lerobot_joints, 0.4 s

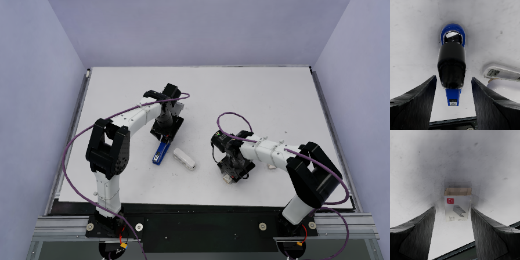R joints 42 95 56 -51 7 92, 189 -114 18, 8 -10 -99, -76 -65 0, 52. L joints -26 116 90 -57 0 -4, 337 140 52, 12 -5 -99, -39 -92 0, 48. Camera -157 10 951, 51 1 -86, -1 -100 -1
{"right_j1.pos": 42.1, "right_j2.pos": 94.7, "right_j3.pos": 55.9, "right_j4.pos": -51.4, "right_j5.pos": 7.1, "right_j6.pos": 92.3, "right_grip.pos": 56, "left_j1.pos": -25.5, "left_j2.pos": 115.6, "left_j3.pos": 90.0, "left_j4.pos": -57.1, "left_j5.pos": 0.0, "left_j6.pos": -3.6, "left_grip.pos": 53}

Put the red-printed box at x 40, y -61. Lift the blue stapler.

{"right_j1.pos": 42.0, "right_j2.pos": 94.6, "right_j3.pos": 54.0, "right_j4.pos": -50.0, "right_j5.pos": 7.5, "right_j6.pos": 92.3, "right_grip.pos": 35, "left_j1.pos": -25.4, "left_j2.pos": 115.8, "left_j3.pos": 88.4, "left_j4.pos": -56.0, "left_j5.pos": -0.2, "left_j6.pos": -3.5, "left_grip.pos": 32}
